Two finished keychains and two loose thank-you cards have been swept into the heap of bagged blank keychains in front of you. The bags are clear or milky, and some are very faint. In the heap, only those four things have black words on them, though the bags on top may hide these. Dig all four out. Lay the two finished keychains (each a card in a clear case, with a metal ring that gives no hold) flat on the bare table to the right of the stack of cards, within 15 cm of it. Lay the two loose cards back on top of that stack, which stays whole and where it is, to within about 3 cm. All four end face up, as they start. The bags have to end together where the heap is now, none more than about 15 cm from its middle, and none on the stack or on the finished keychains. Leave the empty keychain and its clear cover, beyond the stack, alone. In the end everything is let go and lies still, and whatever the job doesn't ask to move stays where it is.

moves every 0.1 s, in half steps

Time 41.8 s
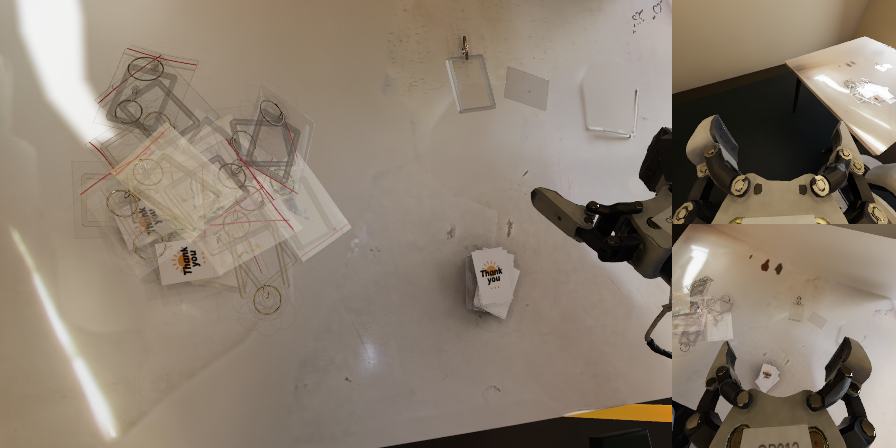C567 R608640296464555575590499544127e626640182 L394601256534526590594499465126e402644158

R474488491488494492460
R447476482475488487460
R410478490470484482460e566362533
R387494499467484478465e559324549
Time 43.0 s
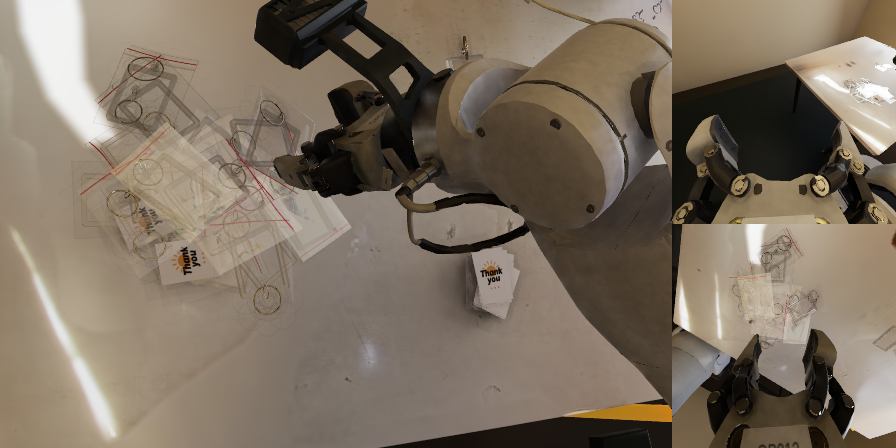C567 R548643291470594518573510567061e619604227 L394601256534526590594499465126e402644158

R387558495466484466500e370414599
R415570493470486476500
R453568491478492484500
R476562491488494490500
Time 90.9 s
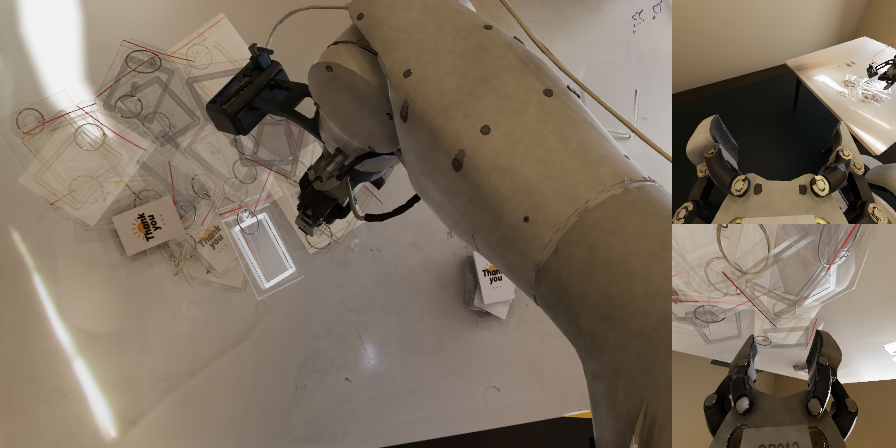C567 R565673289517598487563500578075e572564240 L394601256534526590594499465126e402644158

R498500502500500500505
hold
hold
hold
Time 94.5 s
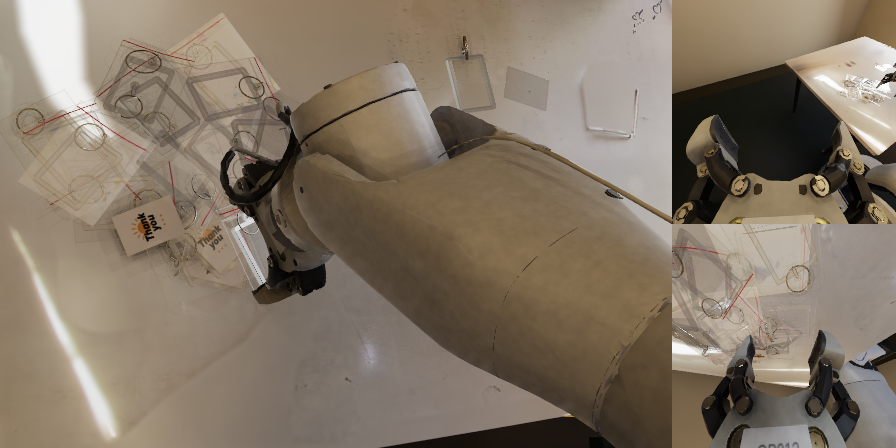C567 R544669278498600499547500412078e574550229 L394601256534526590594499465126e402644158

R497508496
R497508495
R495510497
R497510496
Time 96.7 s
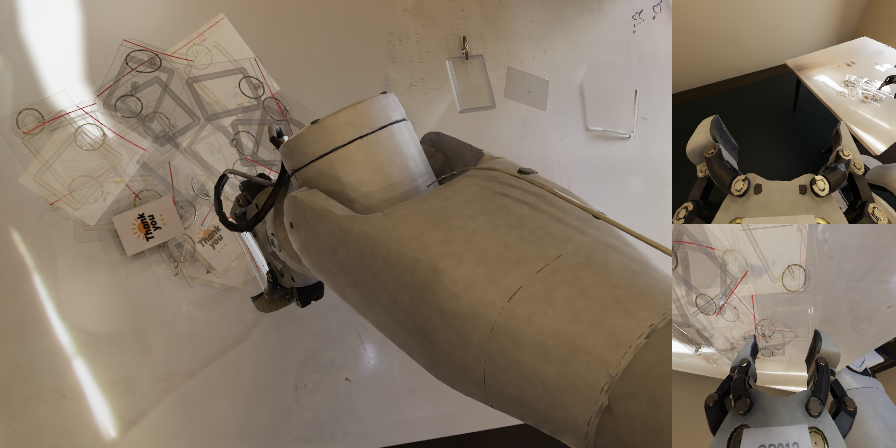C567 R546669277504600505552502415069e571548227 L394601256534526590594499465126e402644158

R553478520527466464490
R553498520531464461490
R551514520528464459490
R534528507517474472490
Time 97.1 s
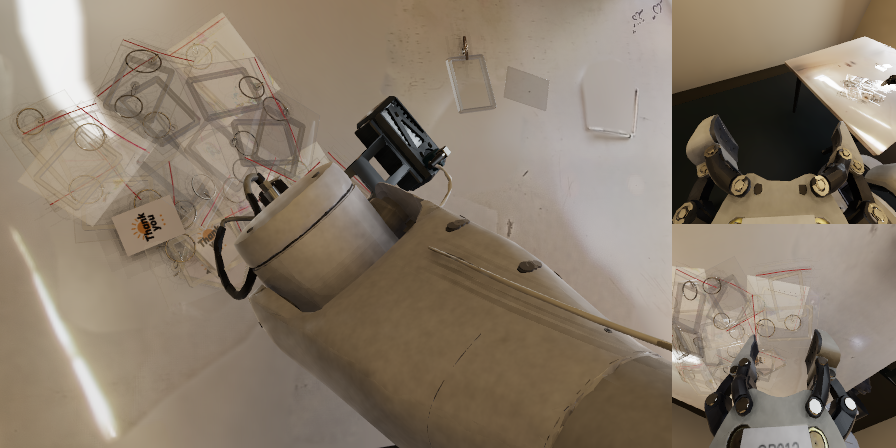C567 R556669282526592529572502431069e564545224 L394601256534526590594499465126e402644158

R516534499509486484490
R507522496503494493514
R501510496500498498509e506506507
R502500500500500500505
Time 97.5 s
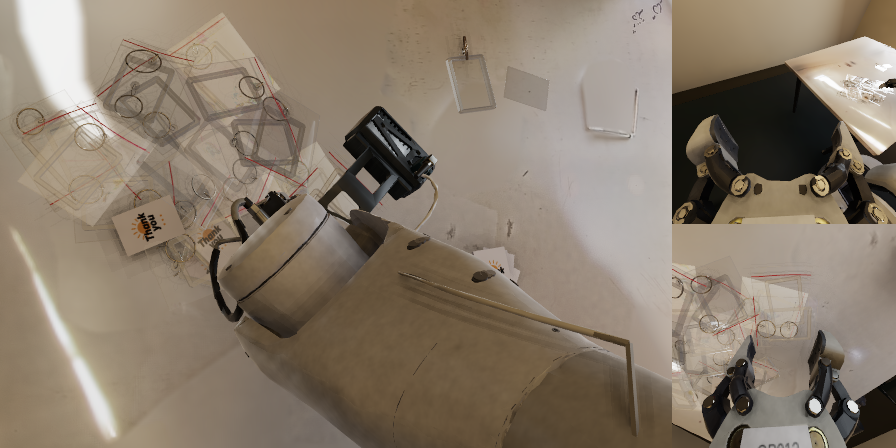C567 R558673282529590533575500434077e561547226 L394601256534526590594499465126e402644158

R498502498
hold
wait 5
R488482501497482496500
R473466499493466495500
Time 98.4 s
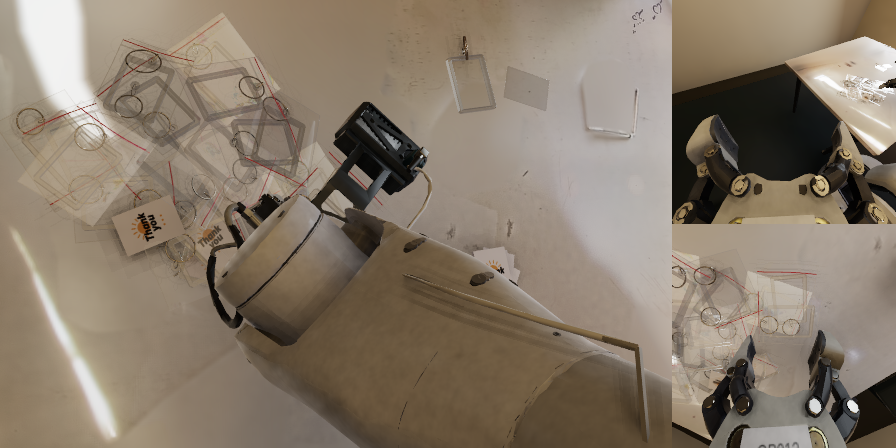C567 R556671281527590533581497442077e562546226 L394601256534526590594499465126e402644158

R444468495491450496479
R423478494488436492479
R414490489486432491488
R411494494486434493500e493504504
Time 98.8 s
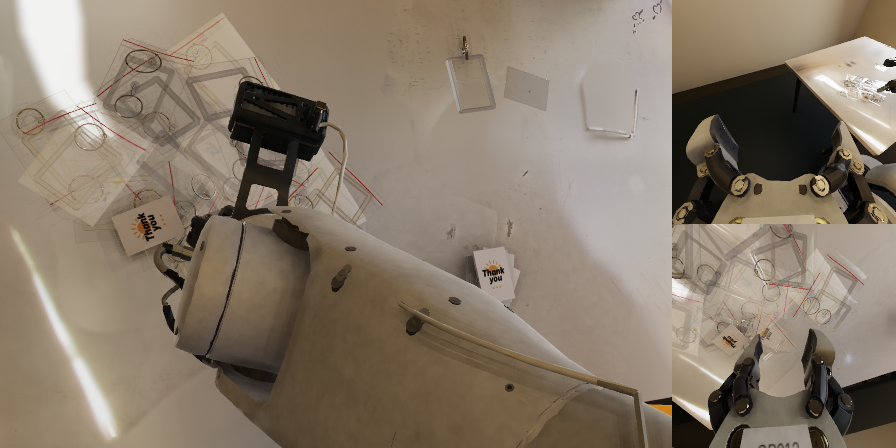C567 R541667280517592535598488486057e560544223 L394601256534526590594499465126e402644158

R411498494486434493500e494510509
R410502492484434493500
R425512495486438493500
R443518500489442494500
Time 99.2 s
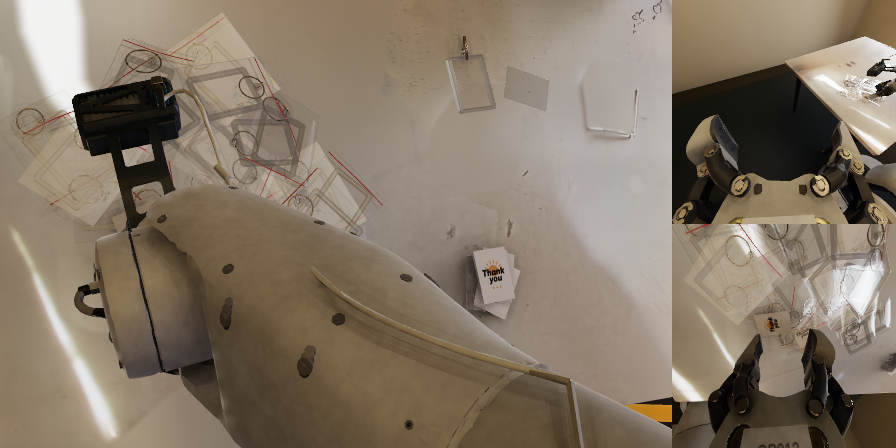C567 R525668278505595531592484535057e557546224 L394601256534526590594499465126e402644158

R473512498491468496500e501514516
R496504499498494498500e511508512
hold
hold
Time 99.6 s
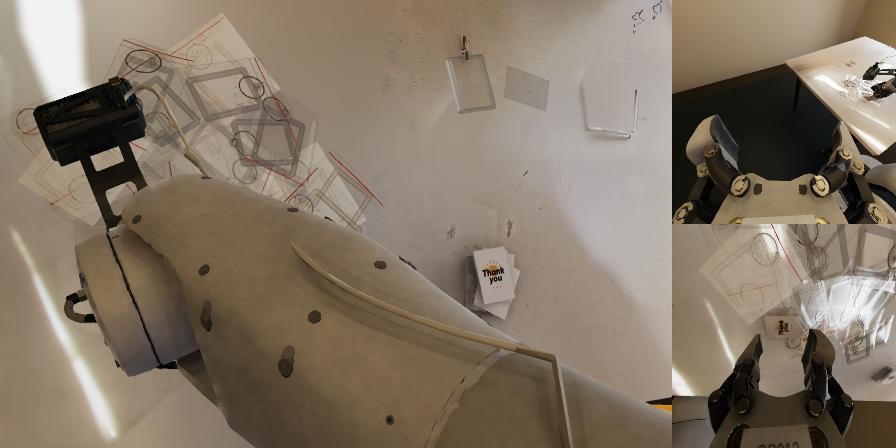C567 R523669278504596529589483543057e557548226 L394601256534526590594499465126e402644158

hold
hold
R500506500
R500512500500502498500
R502514502
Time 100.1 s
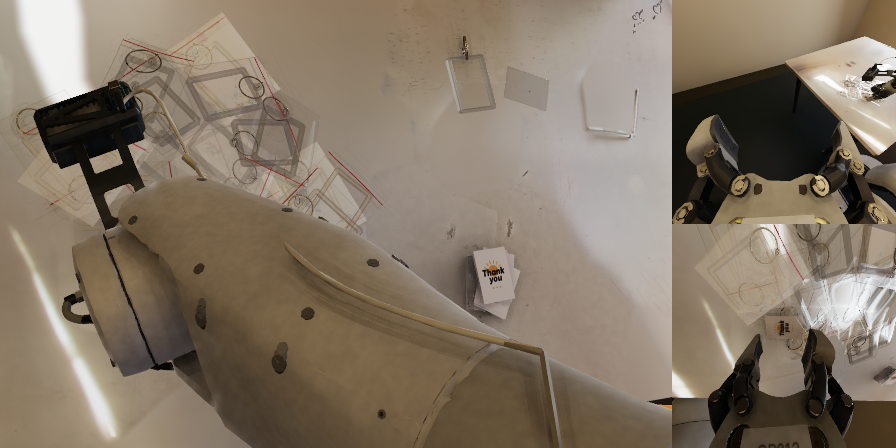C567 R523671278505596529589483542057e556549227 L394601256534526590594499465126e402644158

R503510504
R503510504e511510512
R503512504e511512514
R500514502
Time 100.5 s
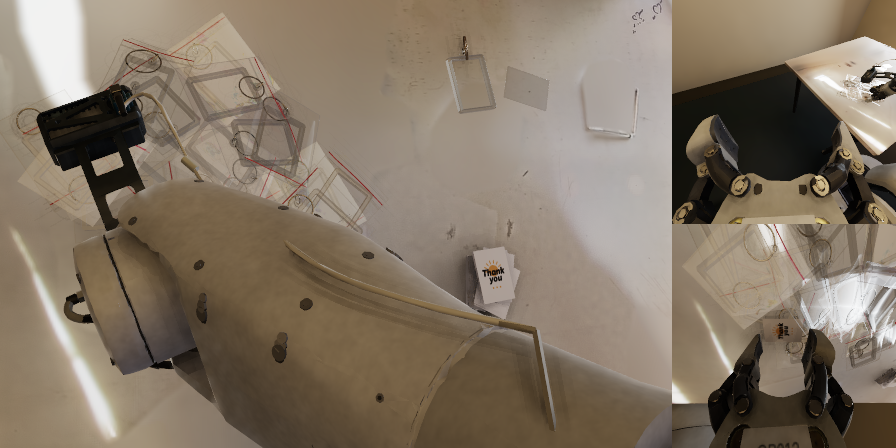C567 R524673278505596529589483542057e557550229 L394601256534526590594499465126e402644158

R500510502
R501504504500500498477
R501500504500500498477
R500500502500500500487
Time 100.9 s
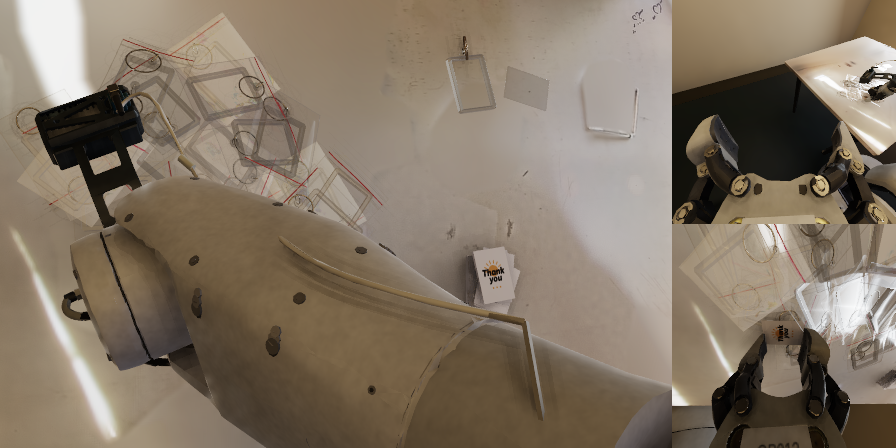C567 R523674279505596528589483542045e557551229 L394601256534526590594499465126e402644158

R502500500500500500491
R502500502500500500491
R500500500500500500491
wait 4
R510482500498490500490
R520462498496480501490
R569456500496464503490
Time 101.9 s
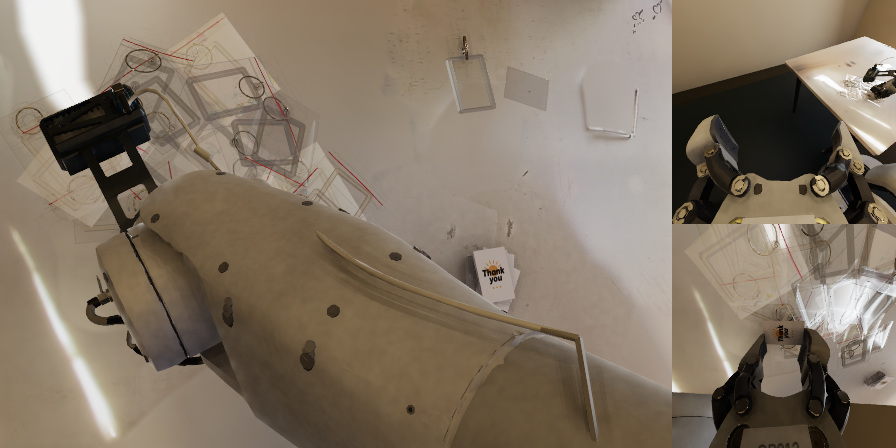C567 R527670278501596527583484554045e562548227 L394601256534526590594499465126e402644158

R610462497495450503490
R642474493492452502490e622478468
R642482495493454504490e627494471
R637492492491456506490
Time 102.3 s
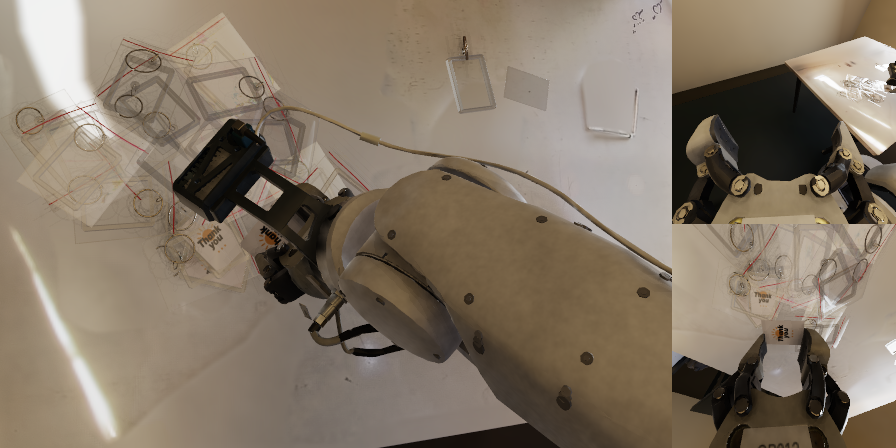C567 R554665277489598519555490583045e584544220 L394601256534526590594499465126e402644158

R638494494491456504490
R640496497493456504490
R641500501495456503490e618546469
R639506499493456504490e622566470
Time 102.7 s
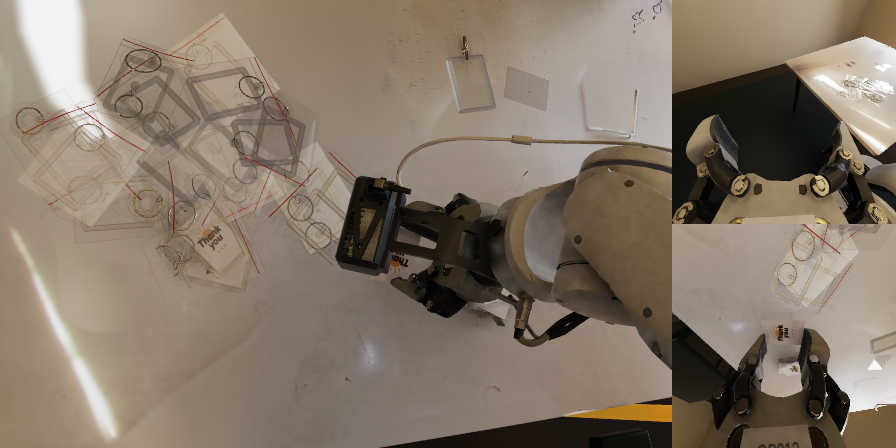C567 R579665275484598509525495597045e602549215 L394601256534526590594499465126e402644158

R631508501493456508490
R619514502493456506490
R606522500493458506490
R564526505495470507490
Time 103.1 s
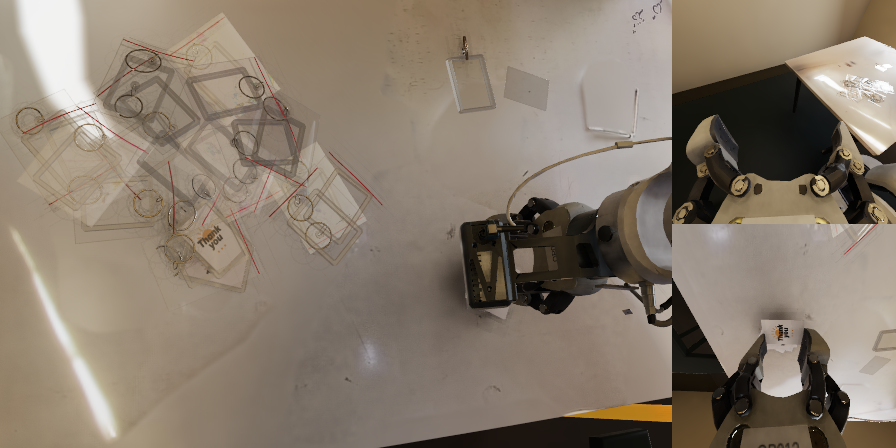C567 R605668276479598497488501599045e620564212 L394601256534526590594499465126e402644158

R549532498494474501490
R522522497496490501514
R502506502500500502509e490494510
R498500502502500500505e487488507
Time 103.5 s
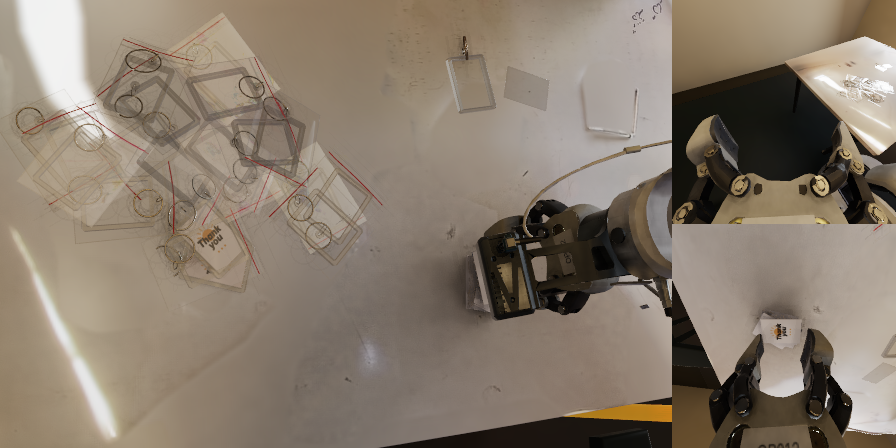C567 R609671276478597493480502598054e619566215 L394601256534526590594499465126e402644158

R504500497
hold
hold
hold
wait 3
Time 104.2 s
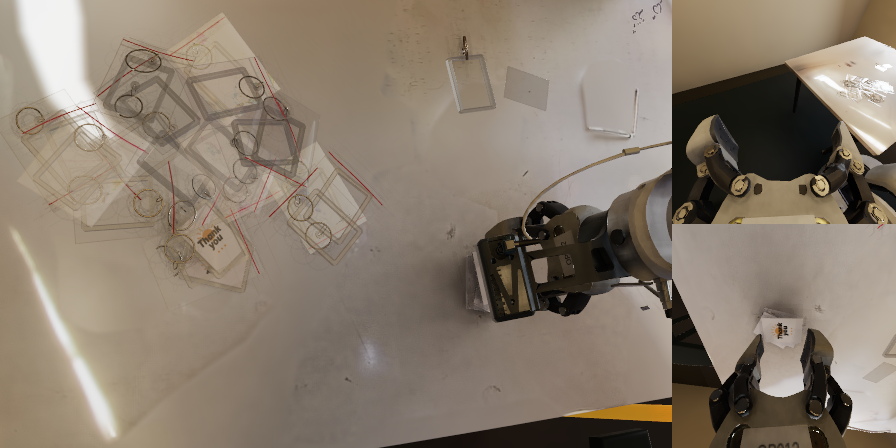C567 R609671275479598493480502598054e617564215 L394601256534526590594499465126e402644158

R465492499499524494528
R430484498498548488528
R390480492497560484517e367402538
R367484487494570481500e325400545
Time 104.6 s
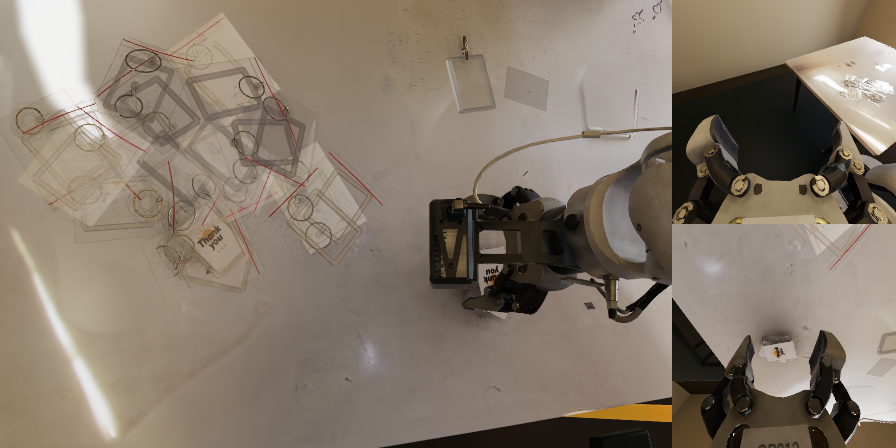C567 R598669277481598498503502600080e609557217 L394601256534526590594499465126e402644158

R349492483493576477500e306416541
R336496479493582475500e304436531
R323504474491586475500e306458522
R314508470489588476500e320478517
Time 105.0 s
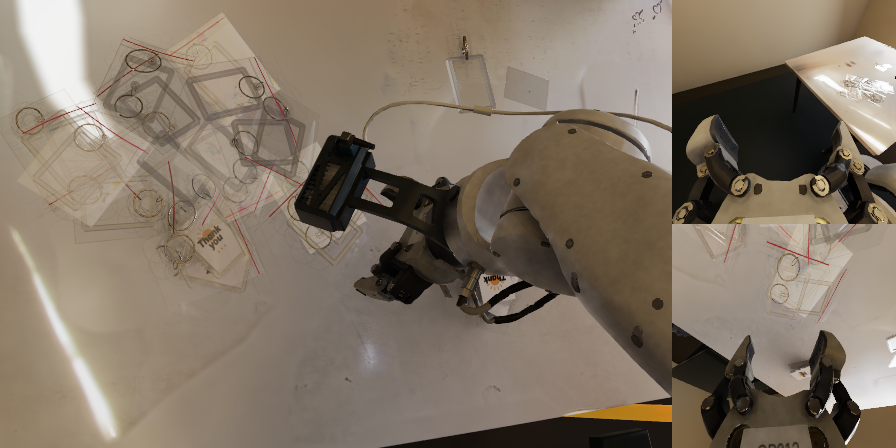C567 R570666277491600504549500587080e580546223 L394601256534526590594499465126e402644158

R307512467489590476500e338498516
R303516466489590476500e359516519
R333522465488578480500e395528524
R371526472491562486500e428536527
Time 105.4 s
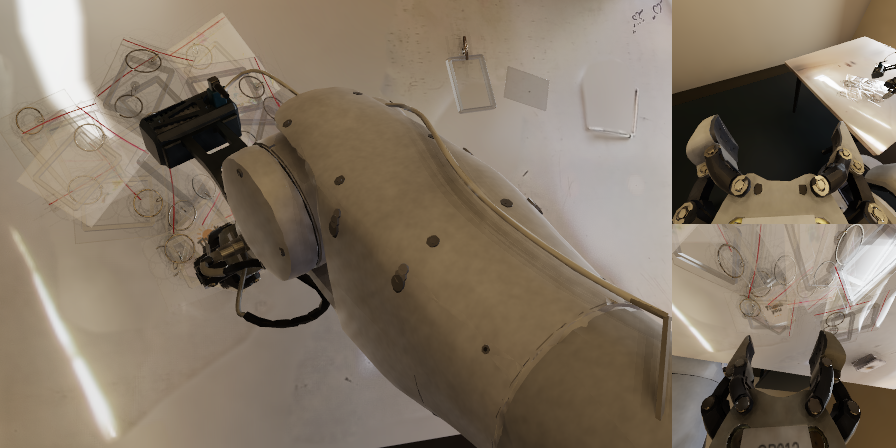C567 R540669273507600500588494548080e559547226 L394601256534526590594499465126e402644158

R441518490497524495500
R484506499
hold
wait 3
R500506500
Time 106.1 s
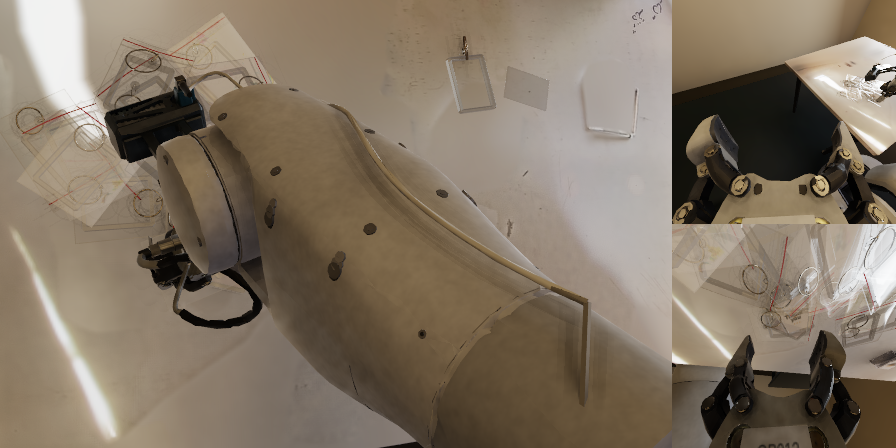C567 R535670272508600498590493542080e556550228 L394601256534526590594499465126e402644158

R500512500502500500500
R502514500
R504514497e514506509
R504514499e517508511
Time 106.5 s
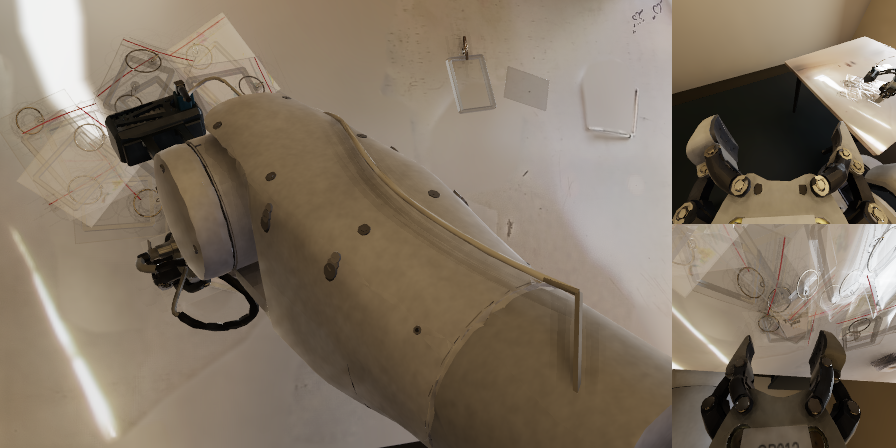C567 R536673273509600499590492542080e556551229 L394601256534526590594499465126e402644158

R498514498
R498510498
R500506500502500502475
R500502500502500502475
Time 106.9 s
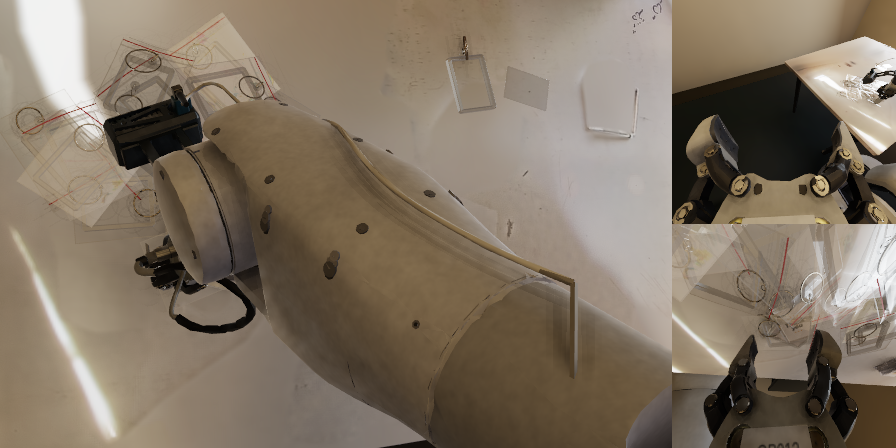C567 R535674273508600500590493542070e557552230 L394601256534526590594499465126e402644158

R502500498500500500485
R500500500500500500487
R500500500500500500488
R500500500500500500488
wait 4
R509480506500494500490
R517460511498488502490
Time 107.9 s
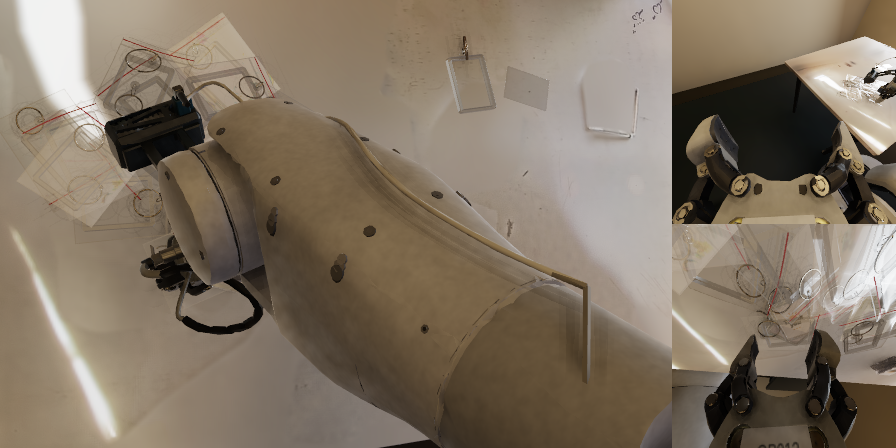C567 R536672273508600499589493546069e559551230 L394601256534526590594499465126e402644158

R558458535499476506490
R596468558500464508490
R609486561500468508490e588512512
R601500554500470508490e585524517
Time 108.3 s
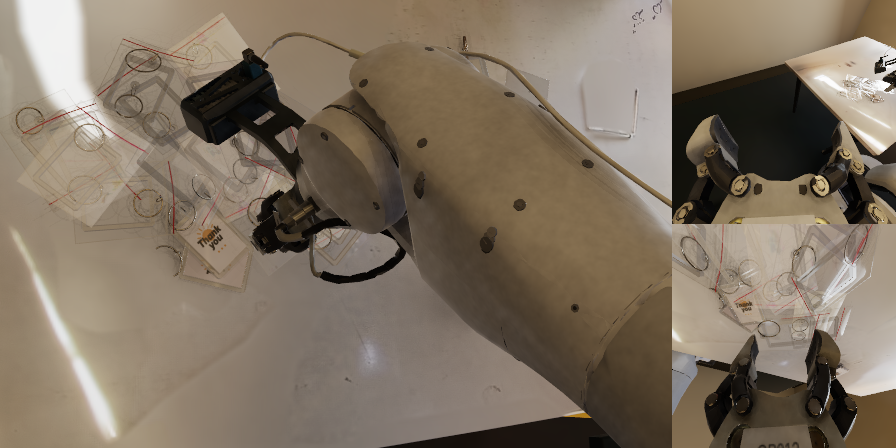C567 R555667283503600500574498567069e571550230 L394601256534526590594499465126e402644158

R564518532499478506490
R537524519501488504490
R513516505498492502514
R507506503498500500509
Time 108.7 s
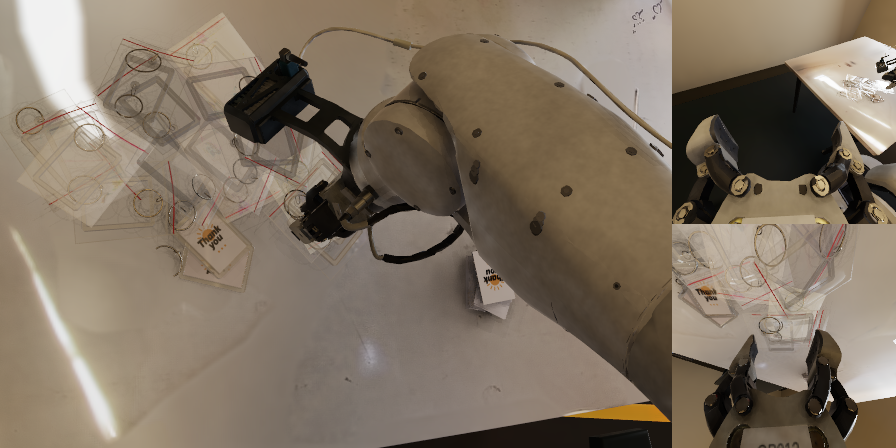C567 R562670287500600500568500573074e577554232 L394601256534526590594499465126e402644158

R500502500500500500505
hold
hold
hold
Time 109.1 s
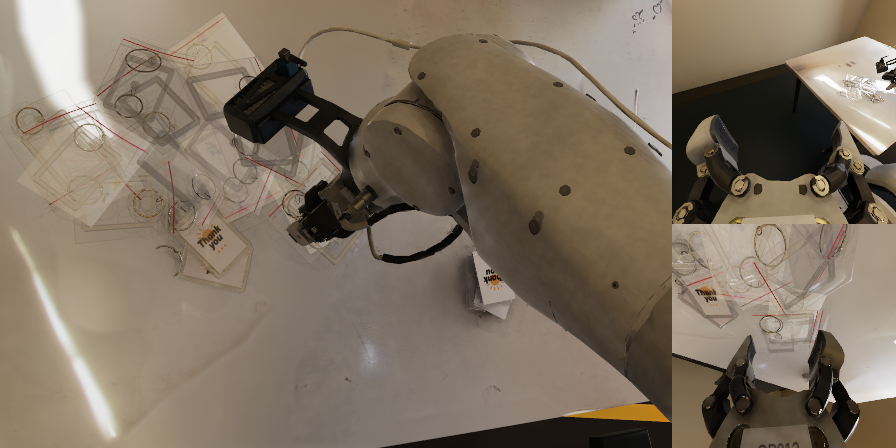C567 R562670287500600500568500573077e577553232 L394601256534526590594499465126e402644158

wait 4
R478480490503500505500
R457460482506500509500
R417470464512498516472
R389492450516498519472
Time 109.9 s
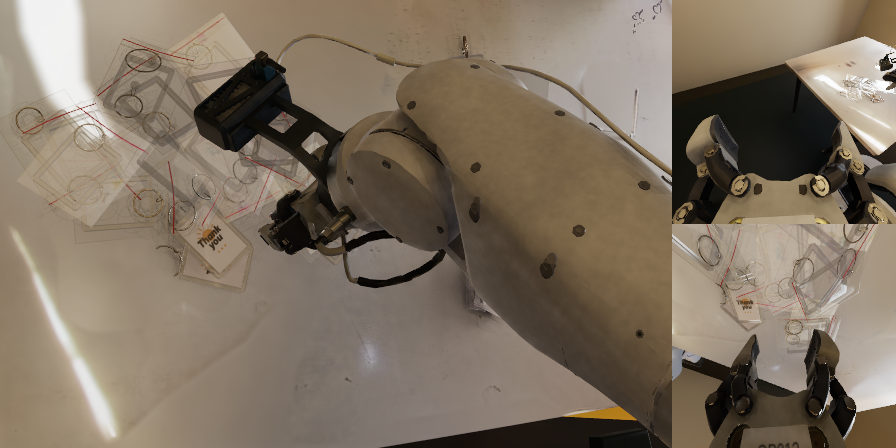C567 R553665284493600506569500573067e577549228 L394601256534526590594499465126e402644158

R410520449510496516483e513496493
R444538467506496511500e519516512
R474528481502500508500
R491512488
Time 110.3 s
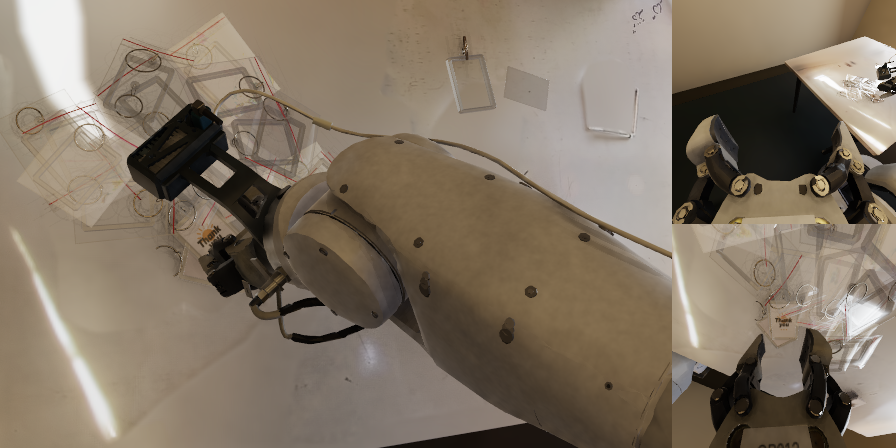C567 R540670276485598512567502574050e579549228 L394601256534526590594499465126e402644158

hold
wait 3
R498506500
R498510500500498500500
R500512500
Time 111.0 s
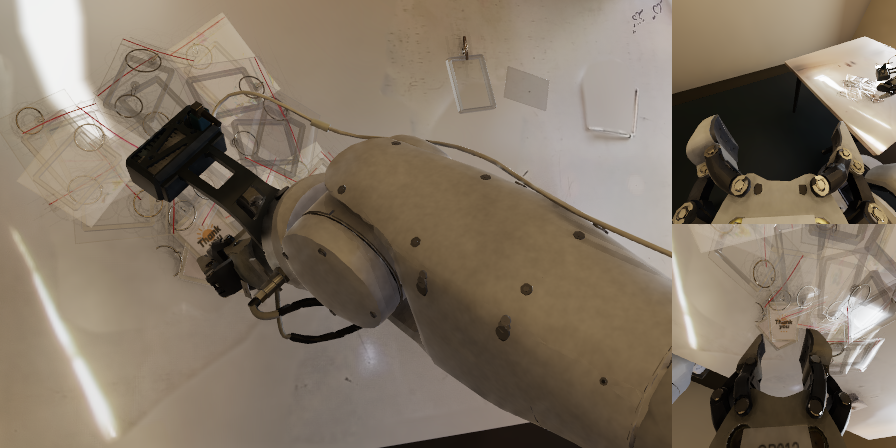C567 R540672277484598512567502574050e579550228 L394601256534526590594499465126e402644158

R500510500
R502512500
R502514500
R502514500
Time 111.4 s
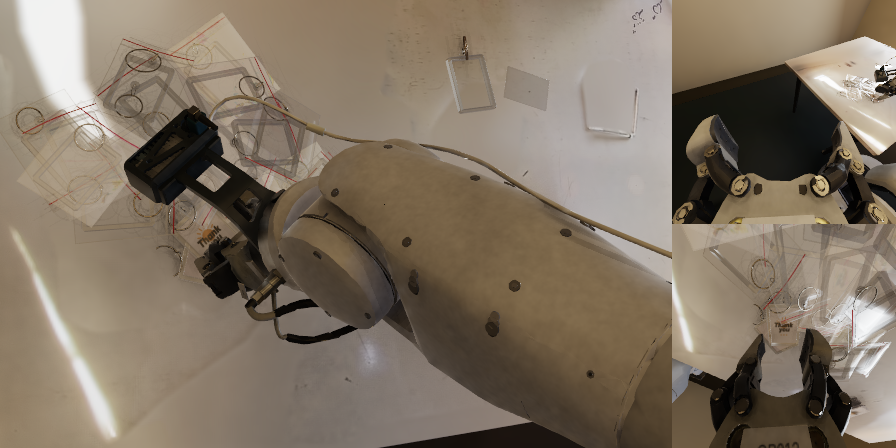C567 R539674277484598512567502574050e579551230 L394601256534526590594499465126e402644158

R502512500
R502506500502500498476
R502502500502500498476
R500502498500500498485
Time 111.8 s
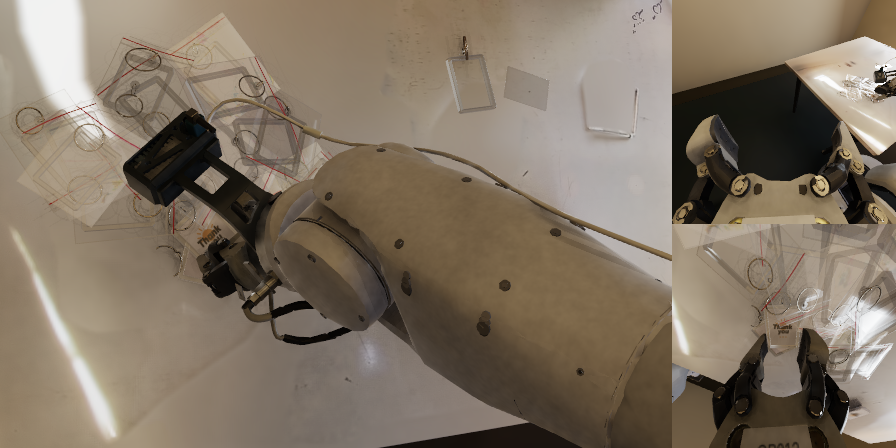C567 R540675277485598512567501574042e578552230 L394601256534526590594499465126e402644158

R500500498500500500485
R500500498500500500485
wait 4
R508480490
R514460481
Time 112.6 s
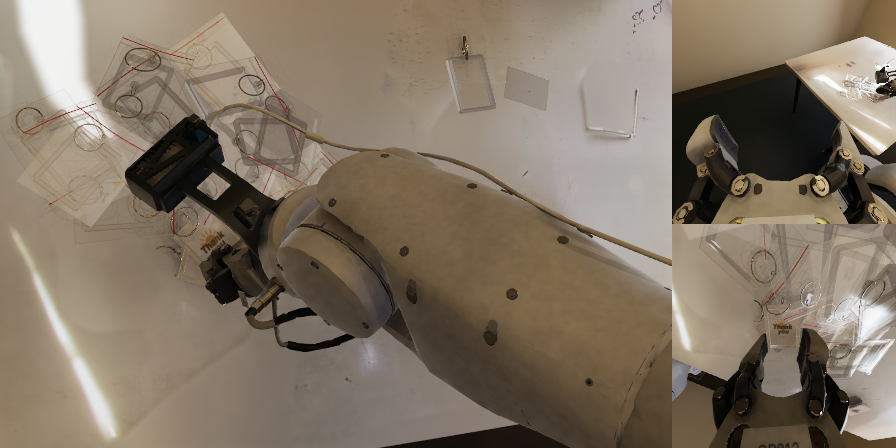C567 R541673275485598512567501574042e580550228 L394601256534526590594499465126e402644158

R549442492
R582434503
R613448515e587488445
R623464519e594504454
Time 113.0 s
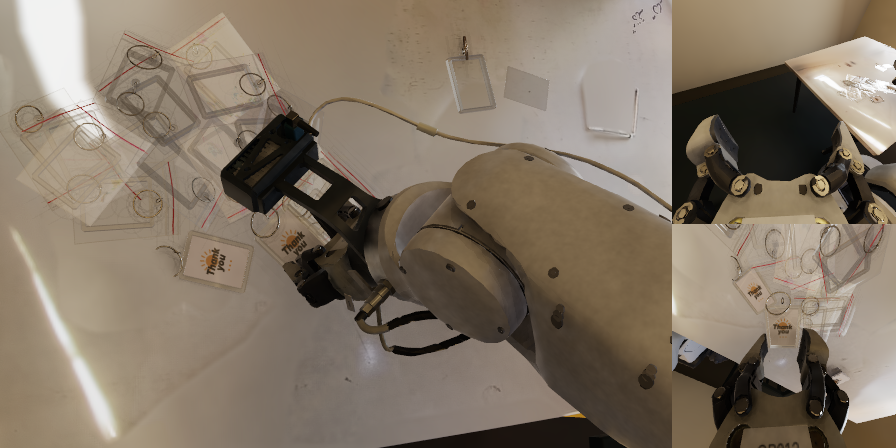C567 R559662275486598511566501575042e592546218 L394601256534526590594499465126e402644158

R627480520503504504490
R627486522
R629496522
R630500524504502499490e568534473
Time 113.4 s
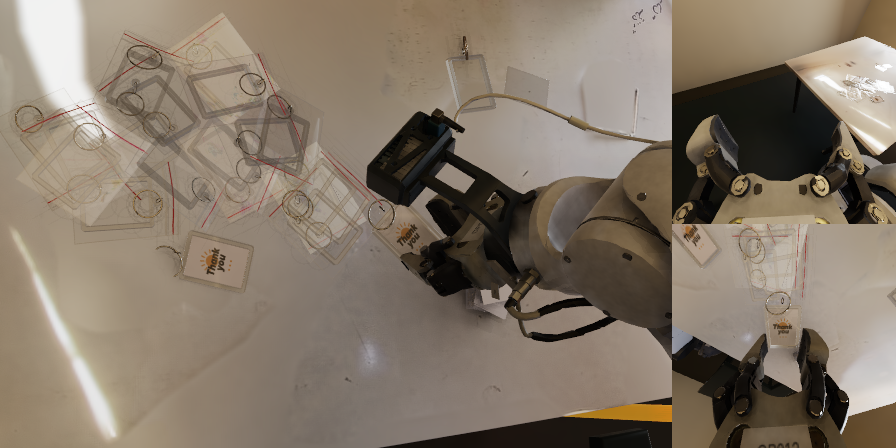C567 R585661278485598512566500576042e606549212 L394601256534526590594499465126e402644158

R632506523e571544477
R628512524
R628522524
R627534522502504502490
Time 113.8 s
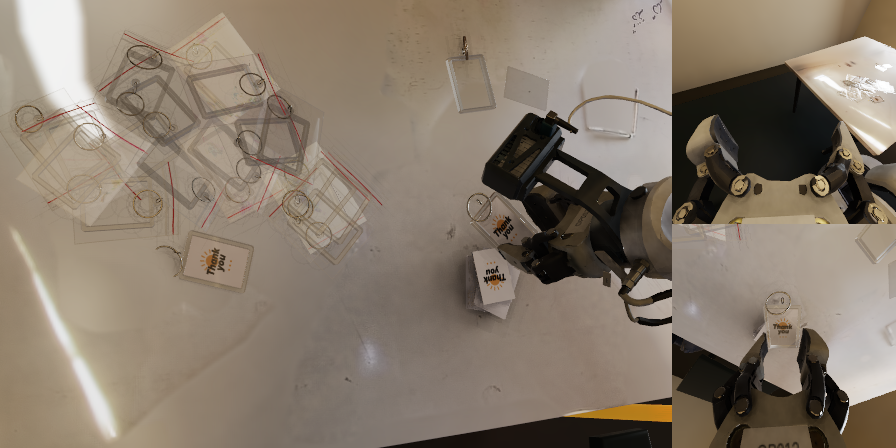C567 R610664283485598514565499576042e617559210 L394601256534526590594499465126e402644158

R608548516e546566503
R591556514e540568508
R549550510
R522542506
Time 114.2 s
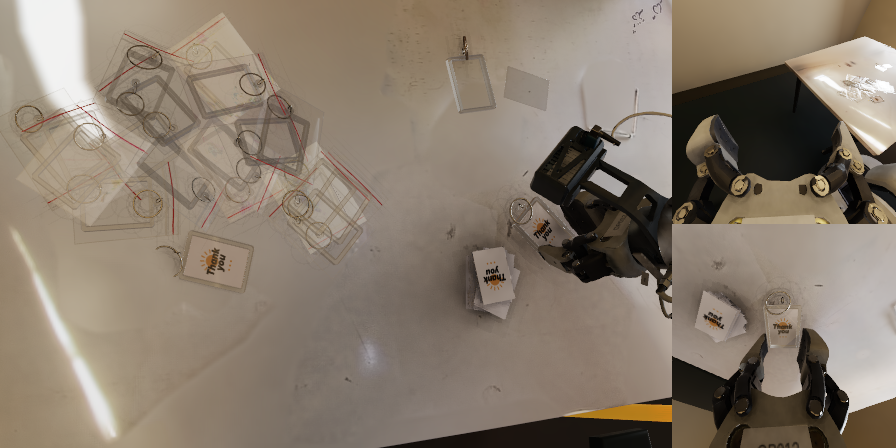C567 R625674285485598515566499575042e623569211 L394601256534526590594499465126e402644158

R505522503502500502514
R504508501502502500509
R502500502502502500506
hold
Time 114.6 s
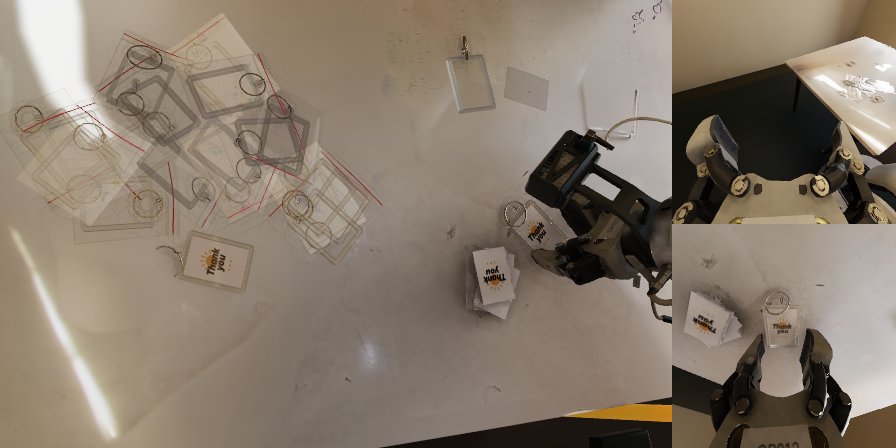C567 R626676285485598515567499574051e624570212 L394601256534526590594499465126e402644158

hold
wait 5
R485470499498508500500
R471442498496516499500
R427436495495526497514
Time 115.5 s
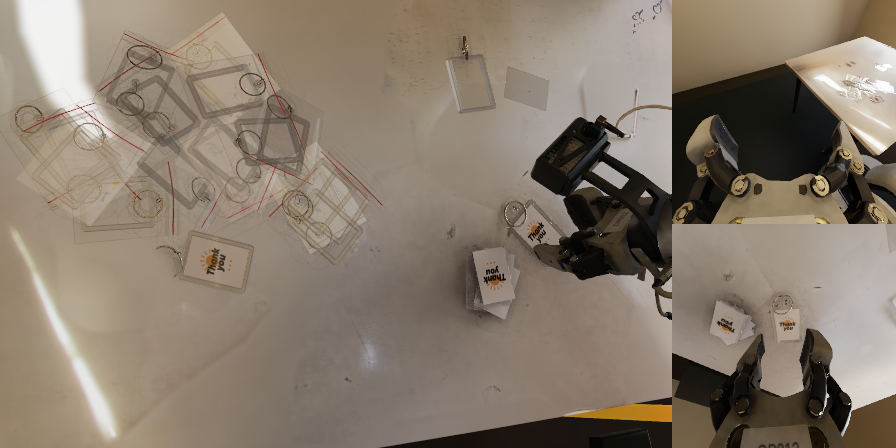C567 R621669285487598515574500567053e622566211 L394601256534526590594499465126e402644158

R393448486491536498514
R371464478489534498509e471456496
R369474480491532496500e474470503
R359482479492532500500
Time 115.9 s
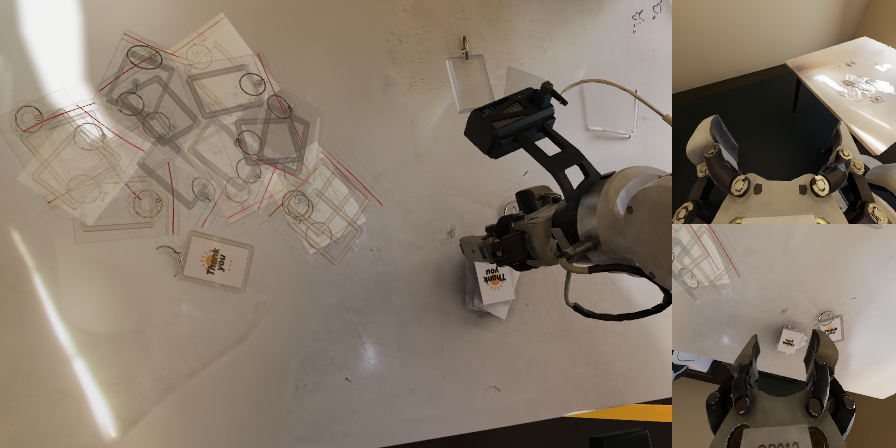C567 R596662282492599512591502542064e615557211 L394601256534526590594499465126e402644158

R361488480491530498500
R364500475489530498500
R362506476491530498500e460502545
R363512478491532498500e460516553
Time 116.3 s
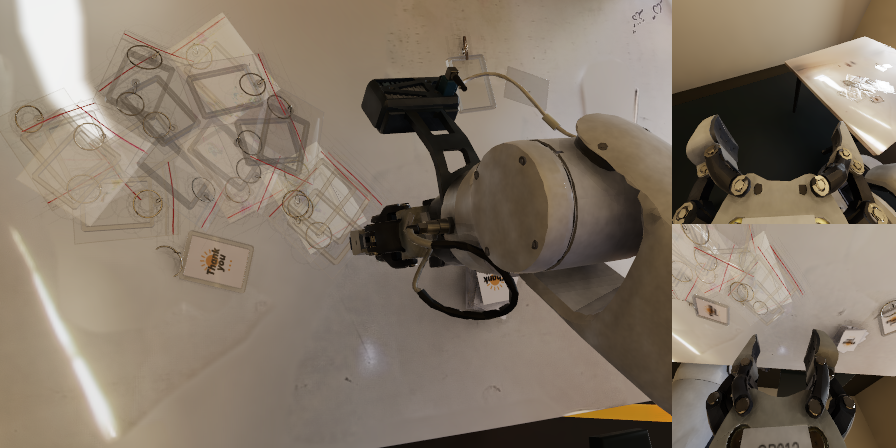C567 R569661278497600508599502516065e605554219 L394601256534526590594499465126e402644158

R359518479490532500500
R367530479489532498500
R373540480491534498500
R409548484492528500500e450540555
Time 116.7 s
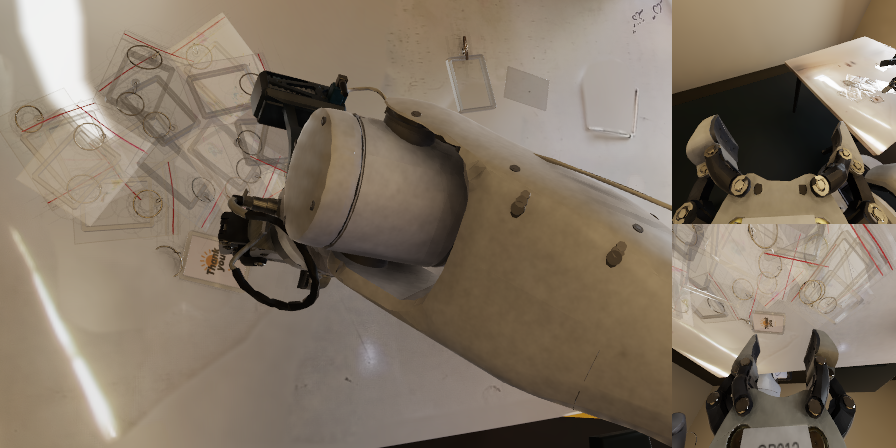C567 R543667275499600503599501489065e594559230 L394601256534526590594499465126e402644158

R442550488492518500500
R476532495496510499500
R489512496
R496502499
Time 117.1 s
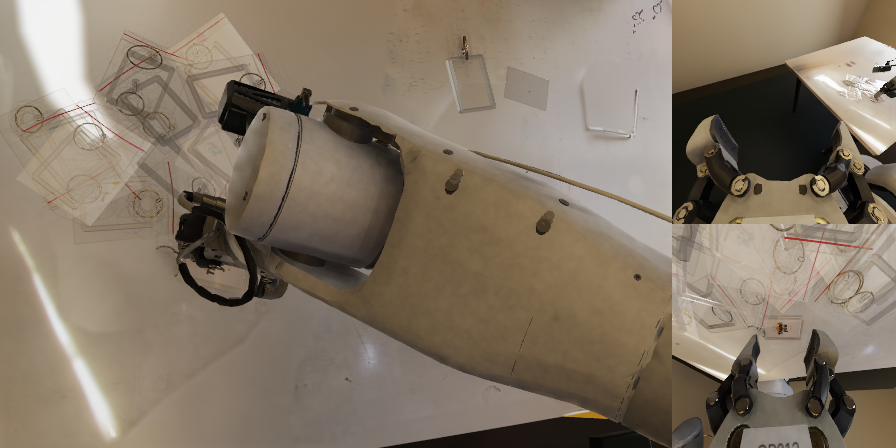C567 R538672274500600500598500482065e590563235 L394601256534526590594499465126e402644158

hold
hold
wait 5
R500506500
R500510500
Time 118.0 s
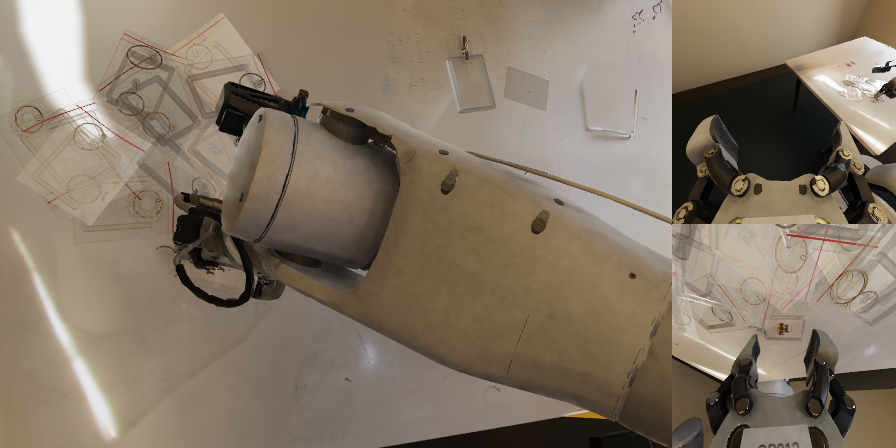C567 R538673274500600500598500482065e589563235 L394601256534526590594499465126e402644158

R500512500498500498500e468488503
R500510502e461480500
R508508507
R505510503
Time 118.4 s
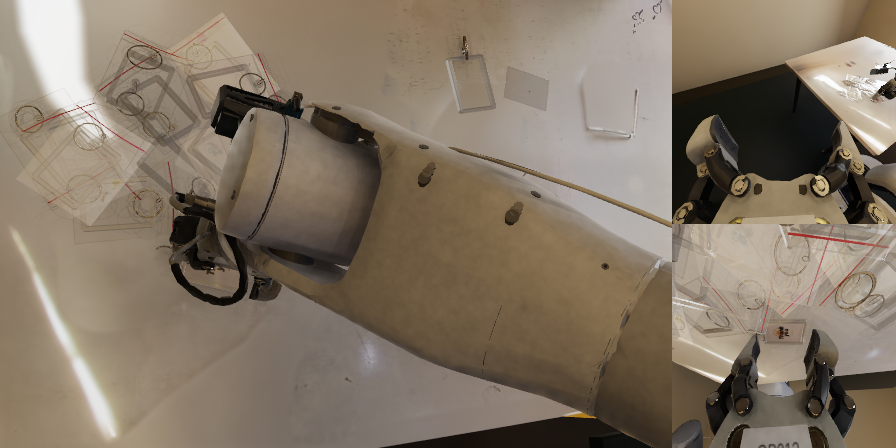C567 R538675274500600499598499482065e585561236 L394601256534526590594499465126e402644158

R500512502
R500512500e478492501
R500506500500500500477e477488499
R507500503502500498477
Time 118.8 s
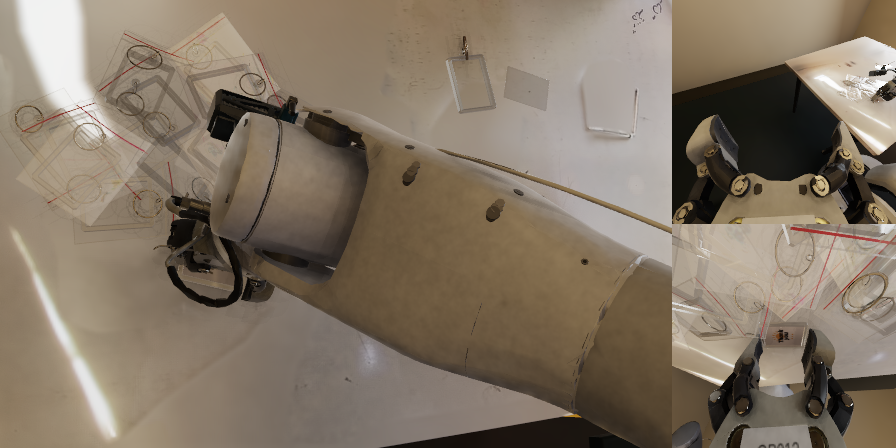C567 R538677274500600499598499482057e582561236 L394601256534526590594499465126e402644158

R503498504502500500486
R500498502500500500486
R500498500500500500486
hold
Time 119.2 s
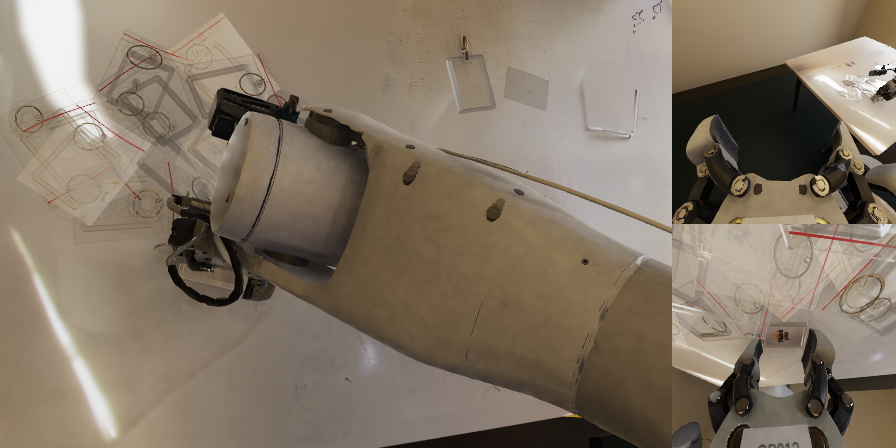C567 R538677274501600499598499482057e582560236 L394601256534526590594499465126e402644158

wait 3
R508478498
R514456499
R557438500
R600434498
